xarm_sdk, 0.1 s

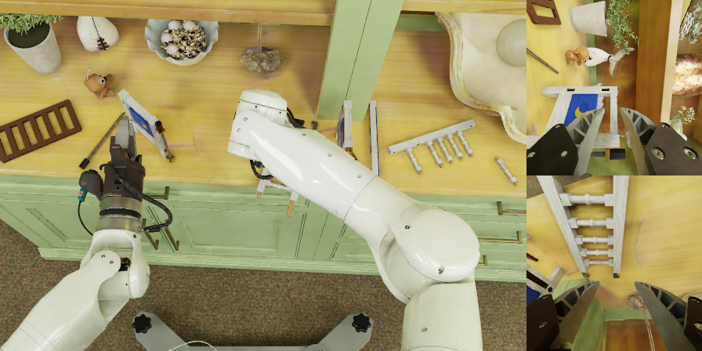R 626 -57 64, 48 -14 -87, 27 96 0, 51. L 582 228 140, 100 2 -1, 1 0 100, 23. Camera 85 -26 1048, 40 0 -92, 0 -100 0
right.set_servo_cartesian([626.3, -56.5, 63.8, -179.9, 29.7, 164.2])
right.set_gripper_position(554)
left.set_servo_cartesian([582.2, 228.2, 140.1, 90.5, -0.2, 91.2])
left.set_gripper_position(251)

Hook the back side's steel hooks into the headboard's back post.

right.set_servo_cartesian([634.2, -58.9, 50.1, -180.7, 30.1, 163.8])
right.set_gripper_position(349)
left.set_servo_cartesian([605.0, 227.4, 141.8, 90.5, -0.2, 91.1])
left.set_gripper_position(261)
